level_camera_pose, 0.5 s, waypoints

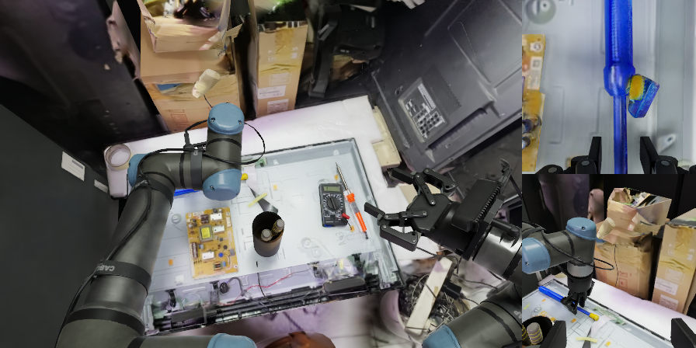R 214 548 222, -70 35 63, 67 0 74, 87. L -127 867 370, -20 98 -4, -22 -1 97, 36. Camera 921, 0 91 42, 100 0 0
R553637305430535563567500574087 L468717342480598496478499597036

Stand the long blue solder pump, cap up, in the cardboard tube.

R553637305430535563567500574088 L468718343480598496478500597036
